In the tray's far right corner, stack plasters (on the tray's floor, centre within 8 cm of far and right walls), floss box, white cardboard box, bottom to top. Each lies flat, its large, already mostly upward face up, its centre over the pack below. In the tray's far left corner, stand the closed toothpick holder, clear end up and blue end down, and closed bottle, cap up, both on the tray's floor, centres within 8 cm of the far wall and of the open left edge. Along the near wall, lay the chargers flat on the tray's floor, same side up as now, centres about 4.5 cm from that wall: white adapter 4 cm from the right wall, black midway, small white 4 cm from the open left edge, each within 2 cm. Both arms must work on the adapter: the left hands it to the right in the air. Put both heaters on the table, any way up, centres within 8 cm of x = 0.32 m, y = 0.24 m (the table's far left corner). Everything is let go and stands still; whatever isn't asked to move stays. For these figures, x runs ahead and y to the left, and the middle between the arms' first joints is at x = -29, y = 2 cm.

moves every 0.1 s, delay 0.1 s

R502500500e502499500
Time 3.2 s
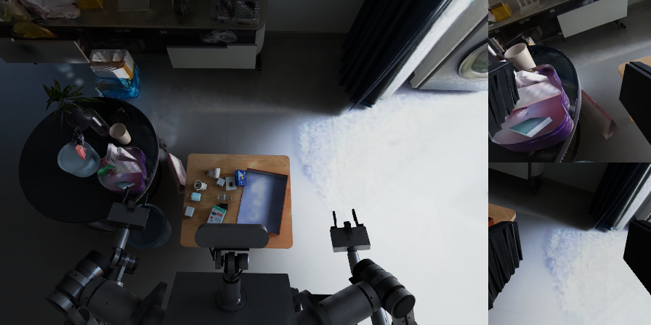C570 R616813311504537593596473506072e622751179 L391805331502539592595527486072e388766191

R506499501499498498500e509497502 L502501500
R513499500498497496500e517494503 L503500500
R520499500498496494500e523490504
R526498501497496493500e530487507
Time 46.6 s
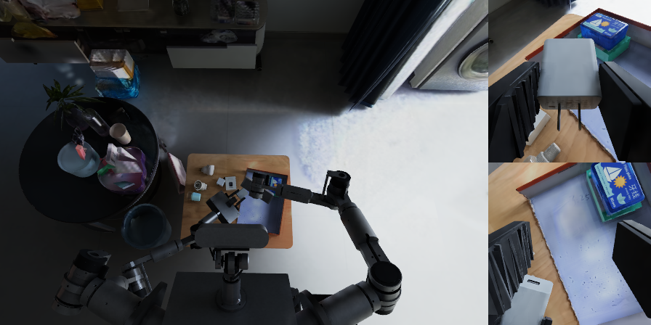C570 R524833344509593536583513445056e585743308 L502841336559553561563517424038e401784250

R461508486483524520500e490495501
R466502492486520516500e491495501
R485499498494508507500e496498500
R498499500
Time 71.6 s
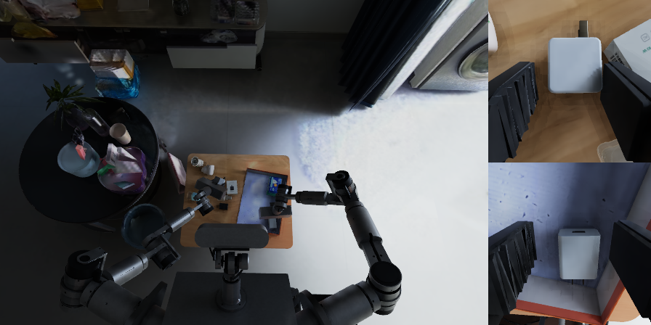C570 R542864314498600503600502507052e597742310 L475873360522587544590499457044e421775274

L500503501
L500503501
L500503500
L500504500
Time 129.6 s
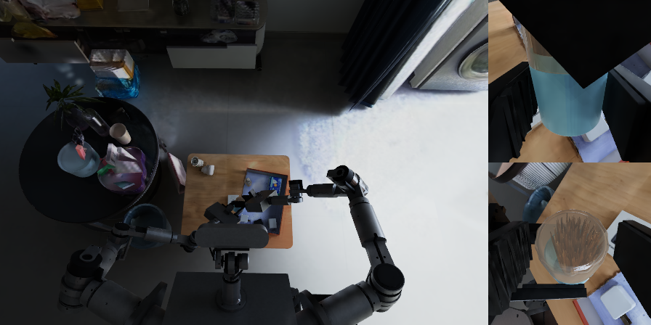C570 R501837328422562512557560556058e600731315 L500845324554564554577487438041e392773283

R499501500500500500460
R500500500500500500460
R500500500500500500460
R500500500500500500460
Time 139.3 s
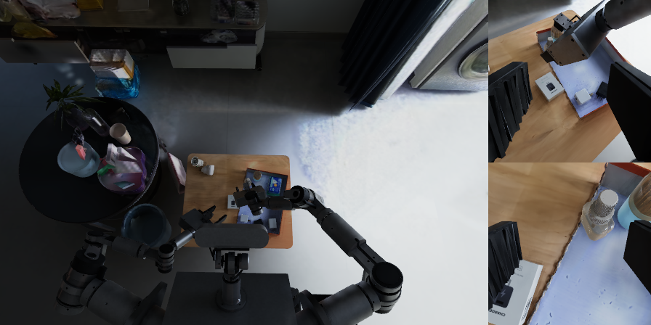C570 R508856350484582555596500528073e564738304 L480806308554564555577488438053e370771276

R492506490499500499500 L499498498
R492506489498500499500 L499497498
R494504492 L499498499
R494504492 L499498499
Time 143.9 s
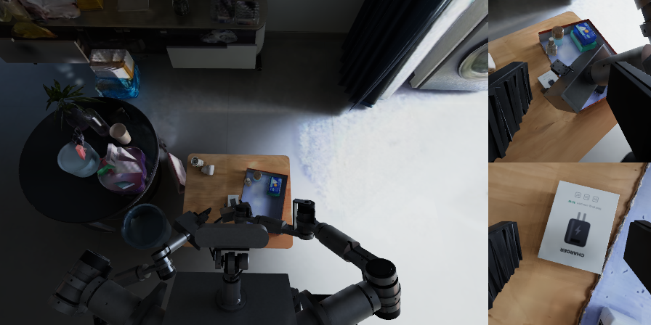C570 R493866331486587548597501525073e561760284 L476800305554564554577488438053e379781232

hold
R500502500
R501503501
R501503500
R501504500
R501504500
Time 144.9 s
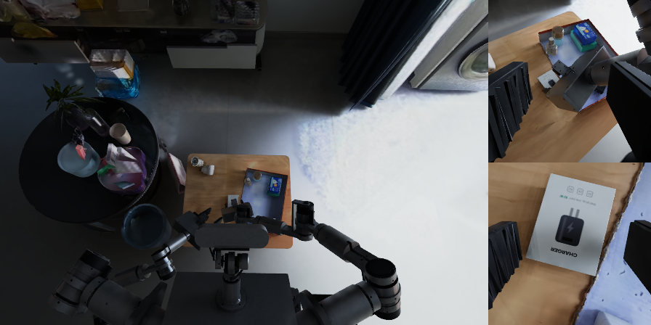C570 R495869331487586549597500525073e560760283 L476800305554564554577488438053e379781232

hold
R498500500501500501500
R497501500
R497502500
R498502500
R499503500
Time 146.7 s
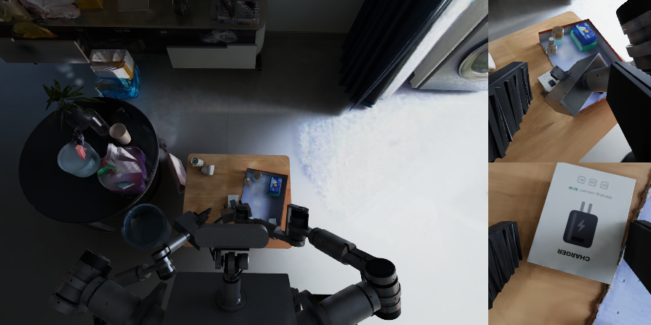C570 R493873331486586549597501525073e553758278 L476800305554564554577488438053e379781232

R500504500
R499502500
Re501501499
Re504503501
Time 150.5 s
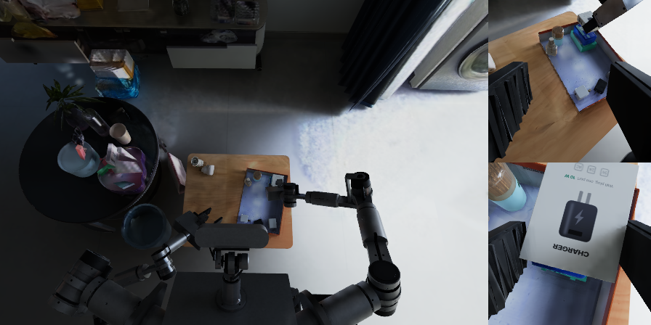C570 R549854352494586550600501510062e609744308 L476800305554564554577488438053e379781232

hold
R497503500501500501490
R494506500502500502490
R497510499
R500511499
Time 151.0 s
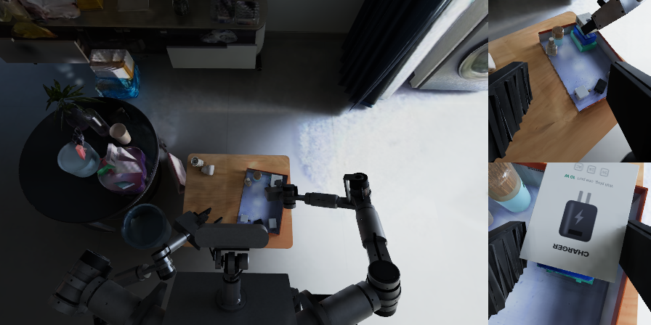C570 R547855352493585551599503510062e608745307 L476800305554564554577488438053e379781232

R500509499
R500507499
R500504500500500500514
R501502500500500500512
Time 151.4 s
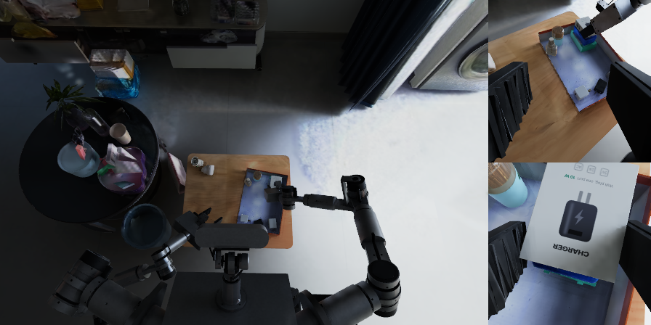C570 R547859352493585552599503510063e607747306 L476800305554564554577488438053e379781232

R500500500500500500507
hold
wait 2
R500492500
R501484501
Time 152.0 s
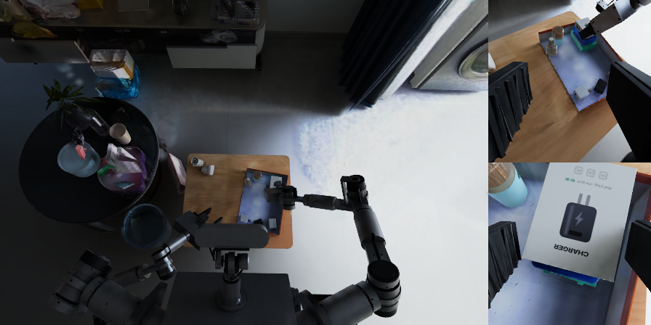C570 R547858352492585551599503510074e608747306 L476800305554564554577488438053e379781232

R505474498
R509466494
R513465491
R517467489
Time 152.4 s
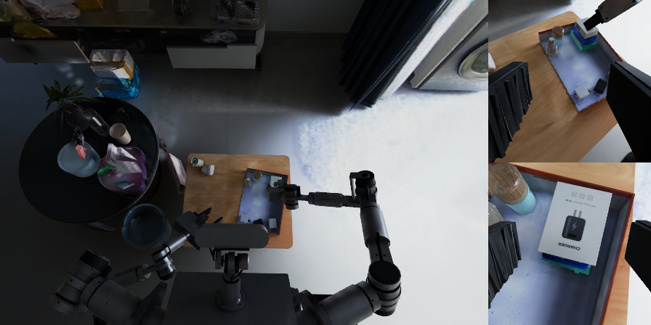C570 R549847350492585552599503510074e614741309 L476800305554564554577488438053e379781232

R516472489
R514476490
R507487495
R502496499
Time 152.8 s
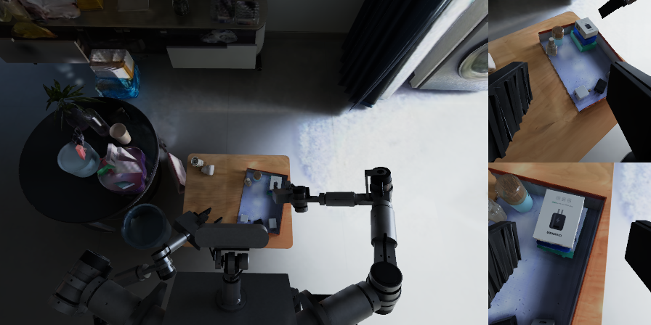C570 R555836345492585552599504510074e622734309 L476800305554564554577488438053e379781232

hold
hold
hold
hold
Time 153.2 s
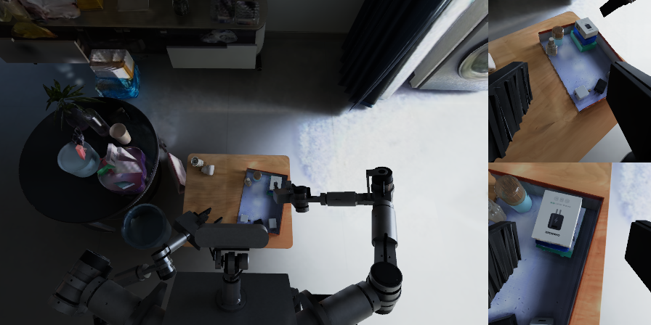C570 R555835345492585552599503510074e622734309 L476800305554564554577488438053e379781232

hold
hold
hold
hold
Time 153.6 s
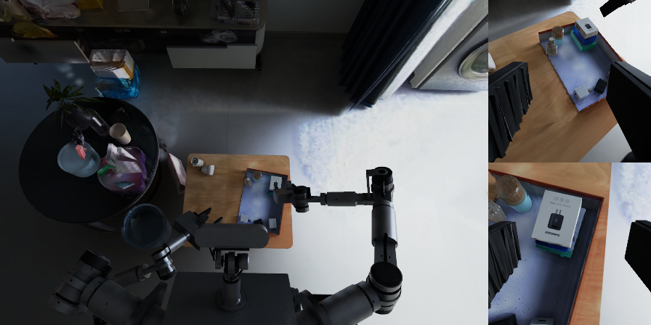C570 R555835345492585552599504510074e622734309 L476800305554564554577488438053e379781232

hold
hold
hold
hold
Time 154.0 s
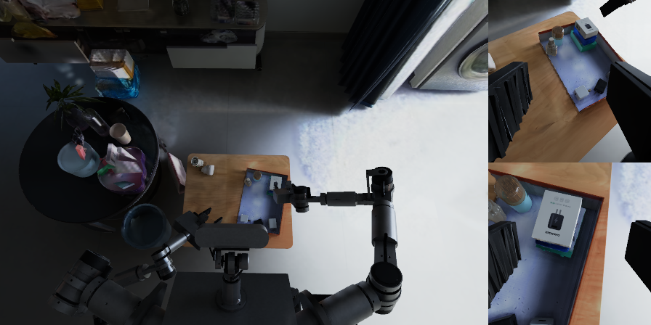C570 R555835345492585552599504510074e622734309 L476800305554564554577488438053e379781232

done
